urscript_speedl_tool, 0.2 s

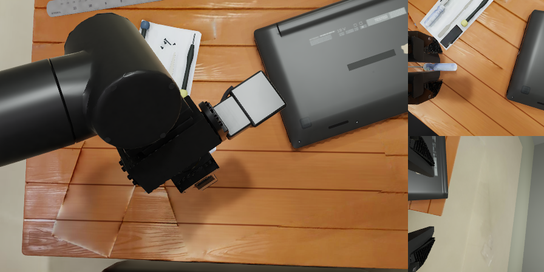R 348 653 202, -18 56 81, 97 -3 23, 82. L -71 770 43, 0 100 0, 56 0 -83, 14. Camera 836, -7 99 10, 100 7 0

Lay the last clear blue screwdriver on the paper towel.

speedl(in_tool([0.000, 0.000, 0.000, 0.00, 0.00, 0.00]), a=5) # right
rq_move(0) # right
speedl(in_tool([0.043, -0.173, 0.006, -0.01, 0.02, -1.22]), a=5) # left
rq_move(255) # left
